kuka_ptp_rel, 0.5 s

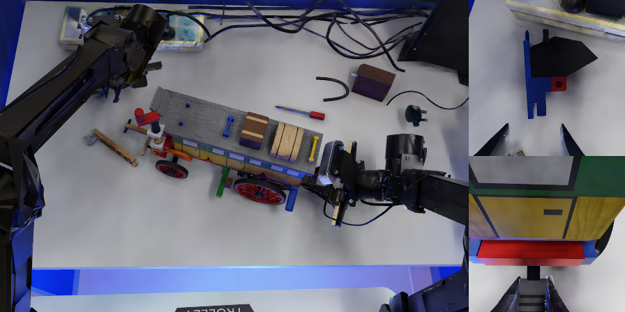R joints -6 94 33 -5 -59 -66, 279 -187 42, 27 83 -49, 95 -31 0, 22. L joints -24 124 105 -57 -30 -36, 470 190 91, 37 37 -85, 32 -91 -26, 44. Camera -4 10 856, 38 -7 -92, -4 -100 6

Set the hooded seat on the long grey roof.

R: GRIP(0.0)
L: PTP_REL {A1 -0.05, A2 1.32, A3 -1.54, A4 2.45, A5 -0.58, A6 -0.67}
